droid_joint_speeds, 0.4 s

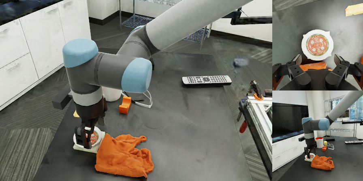R joints -193 -60 99 -129 -90 2, 629 -5 46, -1 0 -100, -25 -97 0, 85. Camera 487 404 577, 4 -76 -65, -100 -6 1

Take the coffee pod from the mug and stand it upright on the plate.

[0.01, -0.05, -0.02, 0.05, -0.01, 0.01, 0.47]
